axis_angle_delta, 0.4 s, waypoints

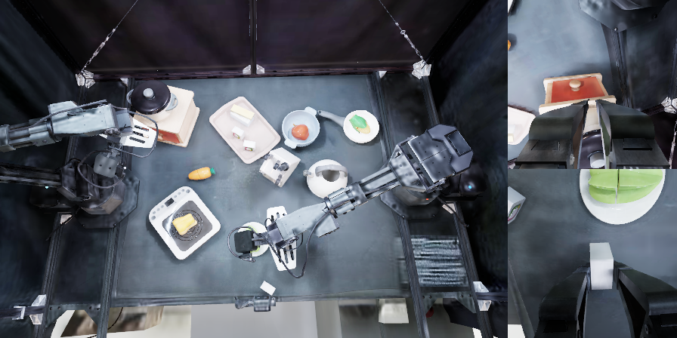R -167 -53 83, 0 0 -100, 99 12 0, 20. L 110 328 198, 27 14 -95, 27 94 21, 6. Camera -275 18 974, 34 -1 -94, -3 -100 0

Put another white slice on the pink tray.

right position: 12.0 9.1 2.3; rotation: -0.09 0.01 1.00 2.7; gripper: 0.0
left position: 0.0 0.0 0.0; rotation: 0.93 -0.34 -0.15 0.1; gripper: 0.6
